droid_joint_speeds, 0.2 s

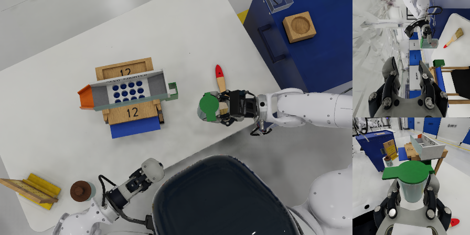R joints -15 -8 -18 -112 -37 -13 -35, 361 -177 242, 54 83 -12, 84 -54 -1, 63. L joints 40 -19 -22 -126 122 16 27, 276 28 351, 11 -99 0, 0 0 -100, 49. Camera 195 26 1299, 17 -11 -98, -52 -85 0

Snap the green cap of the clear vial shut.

[0.00, 0.18, 0.03, 0.02, 0.28, 0.17, -0.03, 0.81, 0.01, 0.02, 0.00, 0.00, 0.00, 0.01, 0.01, 0.57]
